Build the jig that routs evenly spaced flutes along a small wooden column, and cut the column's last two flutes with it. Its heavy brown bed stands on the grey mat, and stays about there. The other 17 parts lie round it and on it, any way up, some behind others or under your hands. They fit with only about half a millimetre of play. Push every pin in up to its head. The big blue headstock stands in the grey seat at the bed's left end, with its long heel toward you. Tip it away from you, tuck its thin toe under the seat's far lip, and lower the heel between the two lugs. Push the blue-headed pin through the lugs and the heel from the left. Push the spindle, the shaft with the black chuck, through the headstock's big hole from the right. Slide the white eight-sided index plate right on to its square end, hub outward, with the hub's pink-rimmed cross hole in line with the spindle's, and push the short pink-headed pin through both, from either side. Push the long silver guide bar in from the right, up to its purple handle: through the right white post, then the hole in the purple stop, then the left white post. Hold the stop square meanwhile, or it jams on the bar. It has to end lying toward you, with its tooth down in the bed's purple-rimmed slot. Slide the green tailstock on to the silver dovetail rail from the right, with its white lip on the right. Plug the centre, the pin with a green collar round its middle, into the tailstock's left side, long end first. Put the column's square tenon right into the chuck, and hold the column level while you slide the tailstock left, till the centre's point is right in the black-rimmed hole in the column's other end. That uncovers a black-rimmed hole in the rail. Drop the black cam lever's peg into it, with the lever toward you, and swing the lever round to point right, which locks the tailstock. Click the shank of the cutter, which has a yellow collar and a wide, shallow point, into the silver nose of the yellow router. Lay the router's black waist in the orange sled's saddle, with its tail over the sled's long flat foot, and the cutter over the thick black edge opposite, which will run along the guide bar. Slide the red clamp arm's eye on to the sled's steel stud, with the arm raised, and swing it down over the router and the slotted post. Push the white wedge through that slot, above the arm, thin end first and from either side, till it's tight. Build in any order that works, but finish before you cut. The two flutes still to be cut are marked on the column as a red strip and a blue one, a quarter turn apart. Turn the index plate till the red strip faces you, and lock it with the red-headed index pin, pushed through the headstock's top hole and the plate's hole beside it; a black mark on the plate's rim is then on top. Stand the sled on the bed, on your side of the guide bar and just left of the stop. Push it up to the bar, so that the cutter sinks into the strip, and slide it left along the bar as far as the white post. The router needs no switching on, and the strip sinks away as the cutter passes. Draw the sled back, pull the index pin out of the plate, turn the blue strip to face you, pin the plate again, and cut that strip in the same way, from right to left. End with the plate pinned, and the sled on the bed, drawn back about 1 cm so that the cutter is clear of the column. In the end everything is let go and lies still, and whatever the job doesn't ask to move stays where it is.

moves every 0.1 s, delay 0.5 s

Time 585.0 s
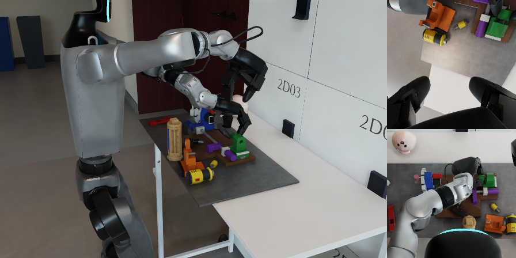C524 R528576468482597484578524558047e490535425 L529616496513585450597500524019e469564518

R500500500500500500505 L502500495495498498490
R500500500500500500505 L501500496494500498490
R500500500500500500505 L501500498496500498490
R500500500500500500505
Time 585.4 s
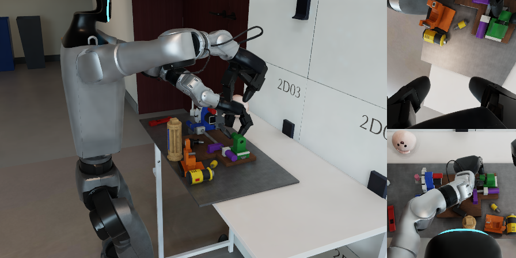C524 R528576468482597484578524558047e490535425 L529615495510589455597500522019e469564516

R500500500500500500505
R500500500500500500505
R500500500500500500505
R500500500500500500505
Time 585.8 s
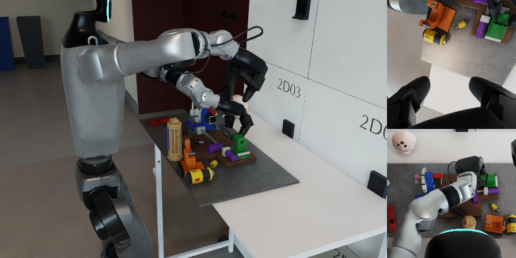C524 R528576468482597484578524558047e490535425 L530615494511588454597500525019e469564515

R500500500500500500505
R500500500500500500505
R500500500500500500505 L500500499500500500530
R500500500500500500505 L500500499500500500530
R500500500500500500505 L500500500500500500524
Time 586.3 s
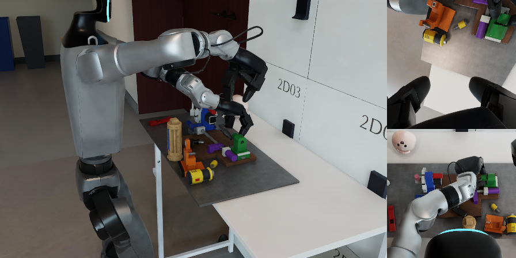C524 R528576468482597484578524558048e490535425 L530615494512587453597500525019e469564515

R500500500500500500505 L497505507503498503516
R500500500500500500505 L497505509503498503511
L498504507502499502508
L499502504501499501507
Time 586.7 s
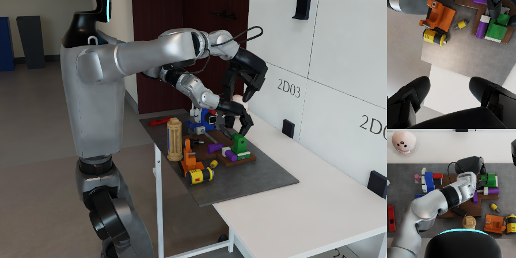C524 R528576468482597484578524558048e490535425 L530615493513586451597498524024e469564515

L499502503501499501506
L499501502501500501505
L500501501500500500505
L498489506500500500505
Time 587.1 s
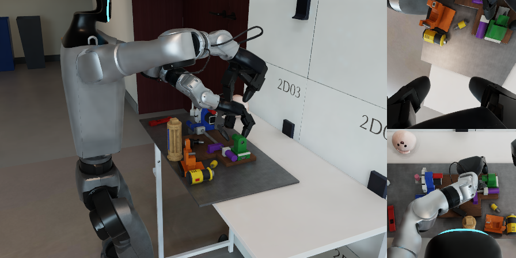C524 R528576468482597484578524558048e490535425 L530615492513587452597499524038e469564515

L498477512500500499505
L498466515505503498506
L498463509510506496506
L499461511515508495506
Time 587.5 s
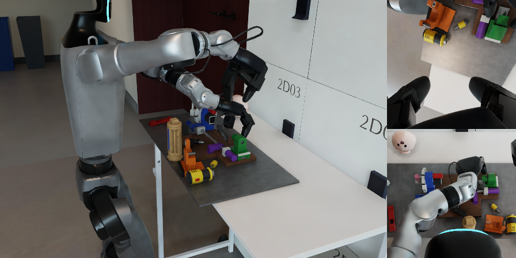C524 R528576468482597484578524558048e490535425 L530615493512587452597500524039e469564516

L499461514518508494506
L500460516520509493507
L500461516520509493506
L501461516520509494507
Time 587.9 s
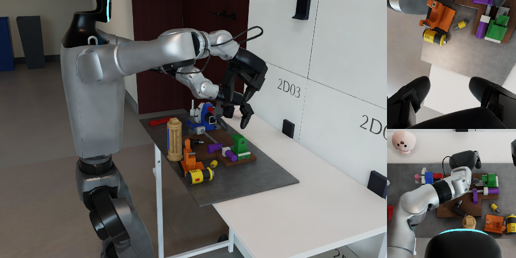C524 R528576468482597484578524558048e490535425 L530607499514589456597497524040e469558522

L502460517520509493507
L502461517520509493507
L502463517520509493507
L501467514520509493507
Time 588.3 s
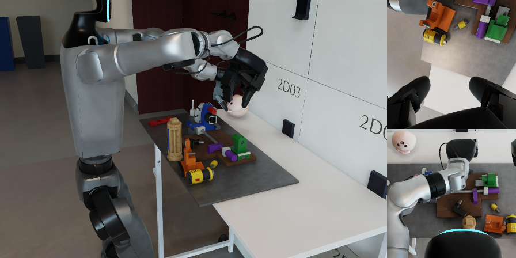C524 R528576468482597484578524558048e490535425 L530591505518596477598484510042e469546527

L501471513520510492507
L500477511519510492507
L500480509519511492507
L500486505518512491507
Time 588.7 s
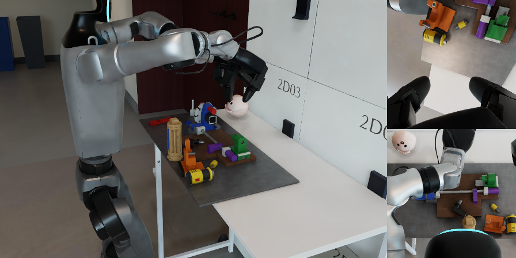C524 R528576468482597484578524557048e490535425 L531579511523597496597476497044e466537528

L500489504518512490507
L499493502518513490508
L499494501518513490507
L499495500517513490507
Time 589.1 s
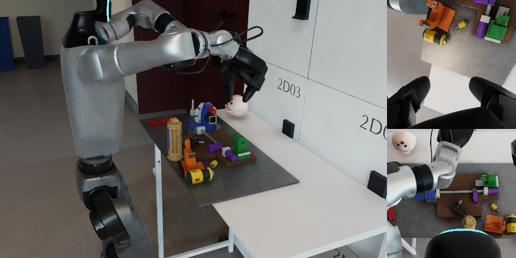C524 R528576468482597484578524557048e490535425 L531569516533593517593471478047e463530530

L498496499517513490507
L496495498516513490508
L495495497516513490507
L497495498511509492506
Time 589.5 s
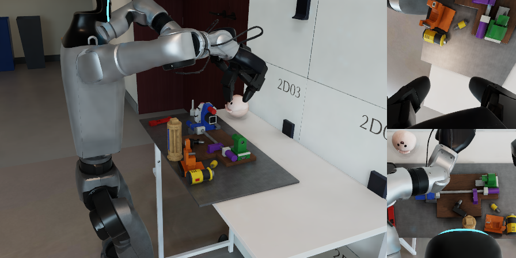C524 R528576468482597484578524557048e490535425 L530568517544585528586469460050e462528530

L499496499506505495505
L501496500501502497505
L501496500500501498505
L501496500500500499505
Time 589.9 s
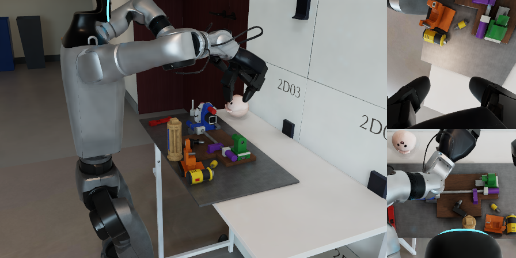C524 R528576468482597484578524557048e490535425 L529568517557574536576471441053e461527531

L501497499500500499505
L501497499500500499505
L501498500
L501498500
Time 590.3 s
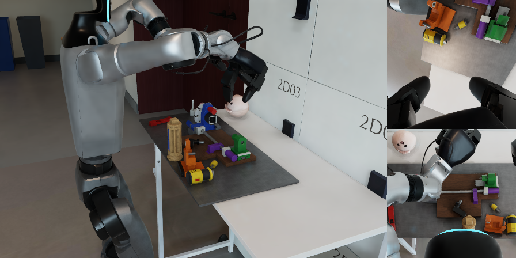C524 R528576468482597484578524557048e490535425 L528567517562569538570472435054e461527531

hold
L497499497505505497506
L493499494510510494506
L487500491513515492507
L485502490514516492506
L483502488513517492508
L481502486513518492507
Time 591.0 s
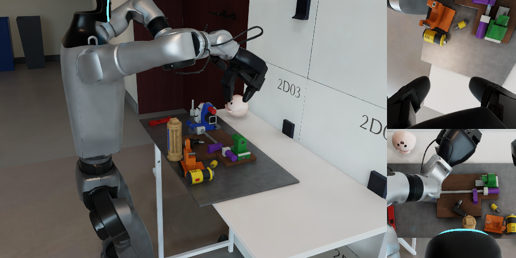C524 R528576468482597484578524557048e490535425 L528567516563568537570472434054e461527531

L479504484513518493508
L478504485512518493507
L476509485511518493508e501506504
L474513484510519493507e502510505
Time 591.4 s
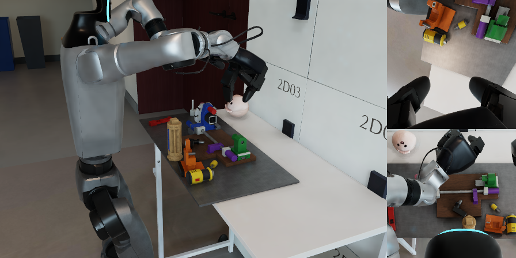C524 R528576468482597484578524557048e490535425 L525566513575556535555476420056e460526532

L470519483508519493506
L467523483507519494506
L475518489504513497505
L475518489503513497505
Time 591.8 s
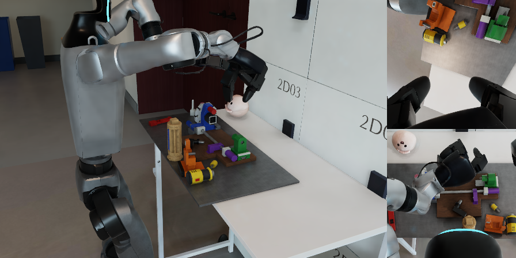C524 R528576468482597484578524557048e490535425 L518566507588542523532485406060e460527532

L473522487503514497505
L472524487503514497505
L471523483503516497505
L470524486502515497500
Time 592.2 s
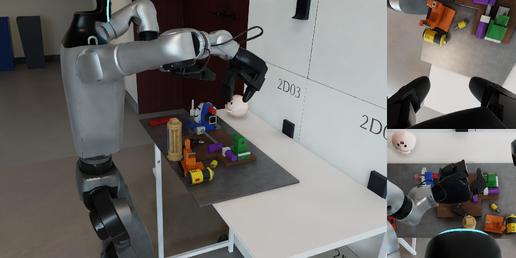C524 R528576468482597484578524557048e490535425 L509571502594534509513490401061e461532534

L471524488502514498500
L470524487502514497500
L469526487502515497500
L470525487501514498500e489527508
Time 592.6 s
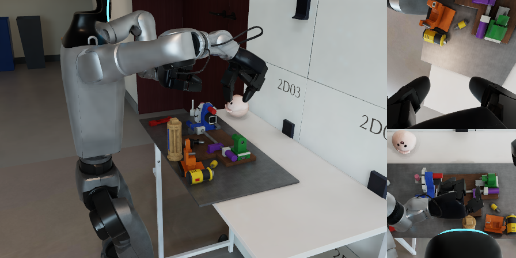C524 R528576468482597484578524557048e490535425 L500578498596529494495494400062e459541540

L474526489501512499500e486529508
L477529490501510499500
L483533492501508500500
L489534496500504500500
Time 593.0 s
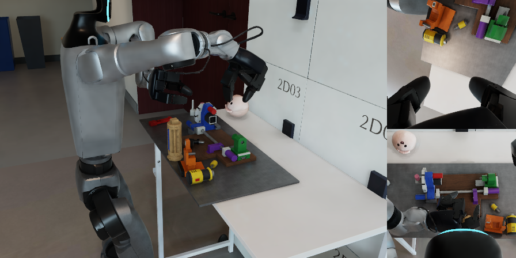C524 R528576468482597484578524557048e490535425 L491587493595524479478498402062e457550543

L493531499e485531499
L495527500e482528500
L497522500
L498513498
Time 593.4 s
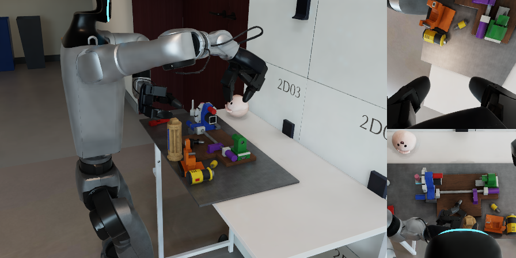C524 R528576468482597484578524557048e490535425 L484595491592523469468501405062e454559544

L497511498498500503500
L496511499498500503500
L495513498498500503500
L495511498498500503500
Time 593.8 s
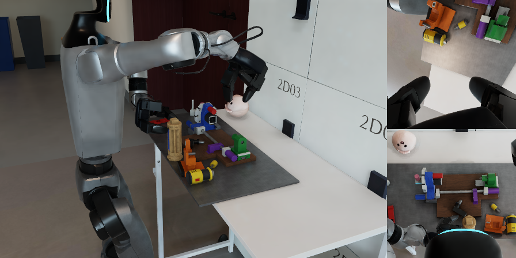C524 R528576468482597484578524557048e490535425 L482606491592521467465502406062e450569543

L495511498498499503500
L495510498498499503500e492510498
L495510498498499503500
L495508498498500503500
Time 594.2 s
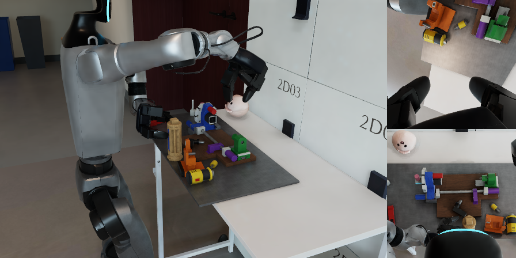C524 R528576468482597484578524557048e490535425 L482609491592521466465502406062e449572542

L495505498498500503500
L495504497498500504500
L495503497498500504500
L494503497498500504500
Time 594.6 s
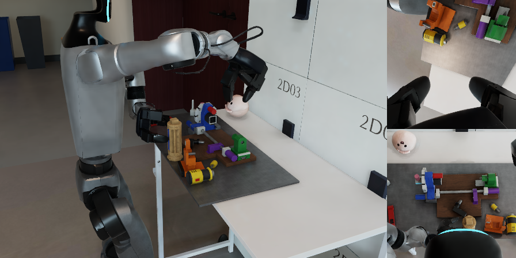C524 R528576468482597484578524557048e490535425 L482612491592521467466502406062e448575541

L494503497498500504500
L495502497498500503500
L497502498
L498501499
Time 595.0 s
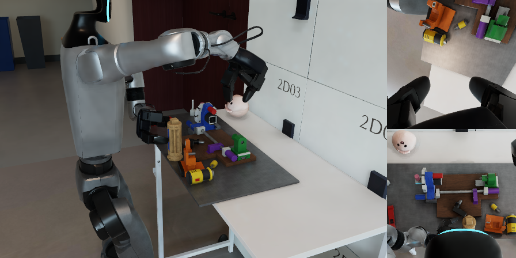C524 R528576468482597484578524557048e490535425 L482613491592521466465503406062e447576541

L498501499
hold
hold
hold
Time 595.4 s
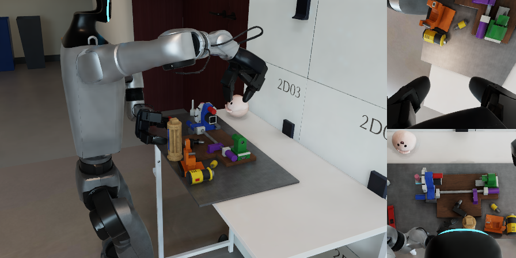C524 R528576468482597484578524557048e490535425 L481613491591523466465500406062e447576541

hold
L504501499
L506501498
L508502498
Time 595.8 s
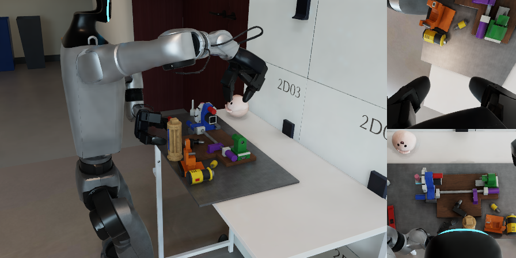C524 R528576468482597484578524557048e490535425 L481613491591523466465500406062e447577541

L509502499
L510502499
L510501499
L507501500501499500486
L505500500500499500486
L503499501500500499490
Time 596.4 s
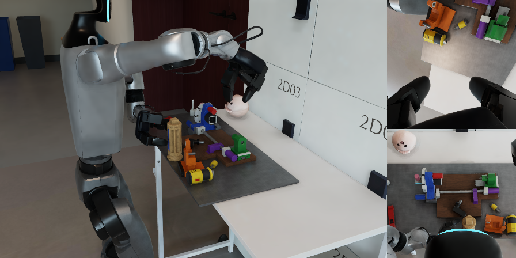C524 R528576468482597484578524557048e490535425 L482614489591523465464499407062e447577540

L504499501500500499495
L503499501
L503499501
L502499501
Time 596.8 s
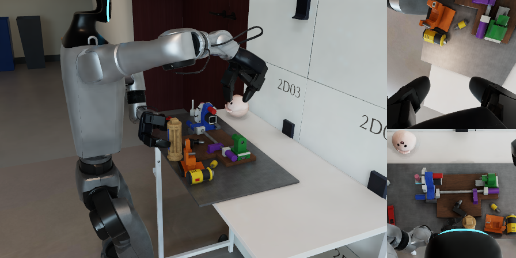C524 R528576468482597484578524557048e490535425 L484615489591524466465499406059e448578539

L501499501500499499460
L501499501500499500460
L501499501501500500460
L500500500500500500468
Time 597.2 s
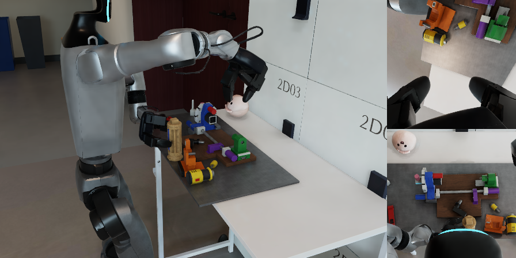C524 R528576468482597484578524557048e490535425 L484615489591524465464499407053e448578539

L500500500500500500468
L499500500500500500468
hold
hold
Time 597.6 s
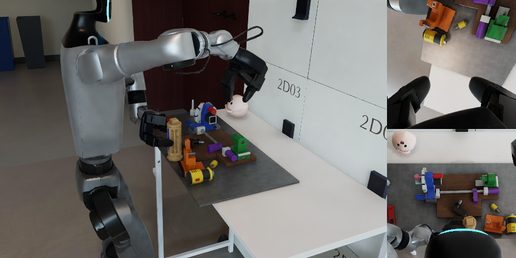C524 R528576468482597484578524557048e490535425 L485615489591523466465499406035e448578539

hold
hold
L501489500
L503478501
L488477505
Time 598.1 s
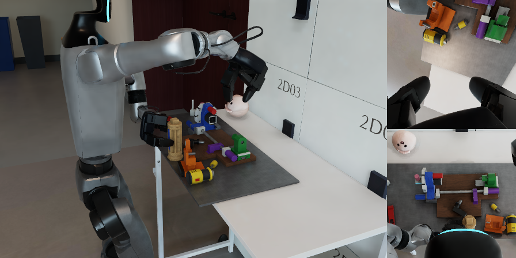C524 R528576468482597484578524557048e490535425 L485615489591524466466500406035e448577539

L472482508
L469488508
L476489507495499500490
L483492507491497502490
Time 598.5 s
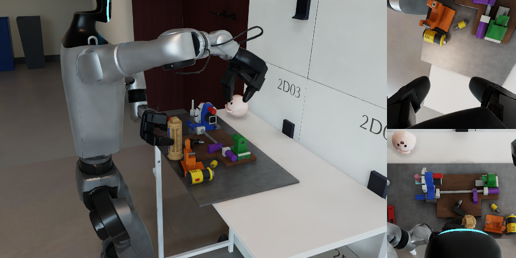C524 R528576468482597484578524557048e490535425 L486613490591523467466500406035e448576540

L495496508487492504490e481511504
L506499506484489506490e483515500
L517500506483487506490
L520499505483487506490
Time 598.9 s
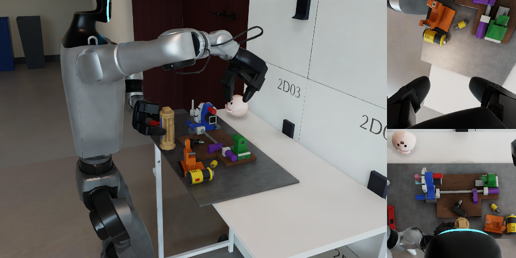C524 R528576468482597484578524557048e490535425 L479607493591524468467500406035e446571545

L520501507483486506490
L519501507483486506490
L513500505488491504490
L512500504490492504490
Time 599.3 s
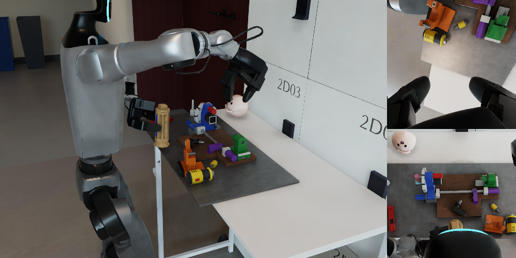C524 R528576468482597484578524557048e490535425 L476606495593525472475484404035e441574546

L511500503490493504490
L511501502489493504490e491510495
L508500501492496502490e492507497
L507499501493496502490
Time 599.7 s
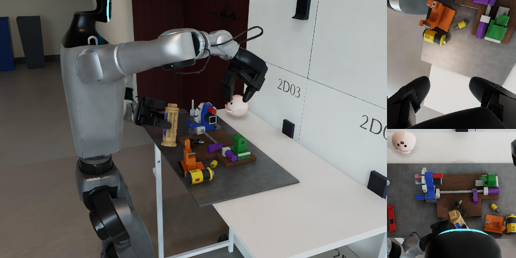C524 R528576468482597484578524557048e490535425 L483607497594528482494462408035e439579543

L508499501493495502490
L508500501491494503490
L509500501490494503490
L506500501493496502490
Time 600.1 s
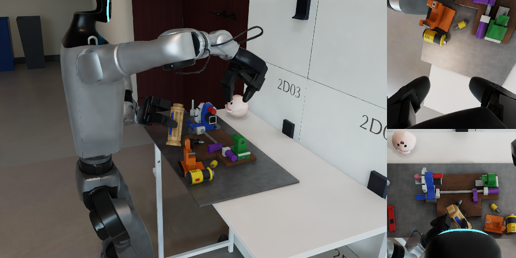C524 R528576468482597484578524557048e490535425 L486607498594531487503453412035e437581542

L503500501496498501490
hold
hold
hold
